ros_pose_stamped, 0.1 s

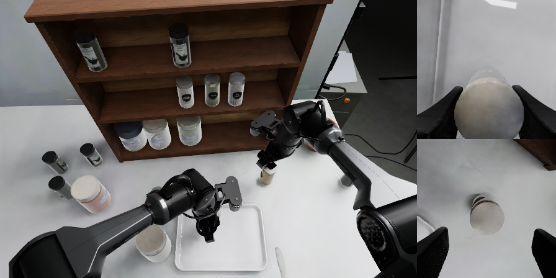R 377 -205 158, 17 4 -98, 57 -82 7, 74. L 233 -13 105, -1 -21 -98, -100 -8 3, 42. Camera 9 -3 778, 58 -2 -81, -6 -100 -2
right_pose: {position: {x: 0.3768, y: -0.2053, z: 0.1581}, orientation: {x: 0.949, y: 0.302, z: 0.087, w: 0.007}}
right_gripper: {position: 0.0735}
left_pose: {position: {x: 0.2330, y: -0.0126, z: 0.1051}, orientation: {x: 0.732, y: -0.673, z: 0.067, w: 0.080}}
left_gripper: {position: 0.0418}

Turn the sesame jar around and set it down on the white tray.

right_gripper: {position: 0.0742}
left_pose: {position: {x: 0.2278, y: -0.0246, z: 0.1089}, orientation: {x: 0.651, y: -0.751, z: 0.064, w: 0.092}}
left_gripper: {position: 0.0000}
